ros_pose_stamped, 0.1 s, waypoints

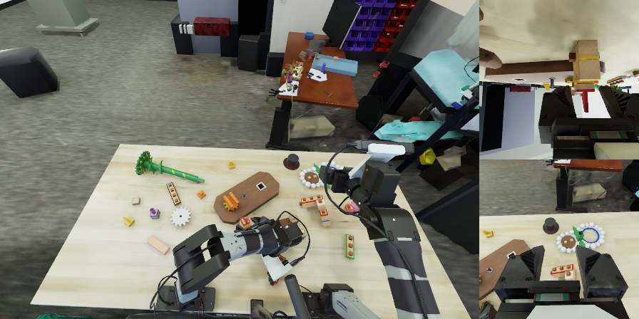R 361 -247 325, 89 -1 -45, -1 -100 0, 57. L 247 40 75, 60 37 -71, -50 86 3, 52. Camera -58 76 865, 63 1 -78, 4 -100 2
right_pose: {position: {x: 0.3611, y: -0.2468, z: 0.3252}, orientation: {x: 0.853, y: -0.005, z: 0.523, w: 0.004}}
right_gripper: {position: 0.0573}
left_pose: {position: {x: 0.2474, y: 0.0401, z: 0.0745}, orientation: {x: -0.236, y: 0.894, z: 0.112, w: 0.364}}
left_gripper: {position: 0.0517}

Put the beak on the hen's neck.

right_pose: {position: {x: 0.3605, y: -0.2456, z: 0.3408}, orientation: {x: 0.843, y: 0.004, z: 0.538, w: 0.002}}
right_gripper: {position: 0.0577}
left_pose: {position: {x: 0.2381, y: 0.0491, z: 0.0839}, orientation: {x: -0.234, y: 0.893, z: 0.119, w: 0.366}}
left_gripper: {position: 0.0577}
